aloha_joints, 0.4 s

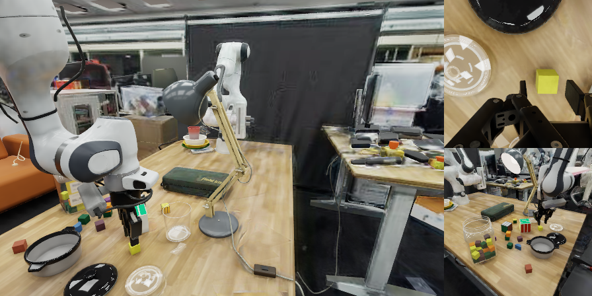R joints 1 28 0 -139 -2 167 23, 475 2 58, 0 0 -100, 38 93 0, 48. Camera 144 -467 493, 84 46 -30, 48 -88 2
[0.010, 0.492, -0.004, -2.428, -0.038, 2.918, 0.398, 0.55]

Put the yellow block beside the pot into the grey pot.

[0.021, 0.541, -0.006, -2.391, -0.024, 2.930, 0.430, 0.54]
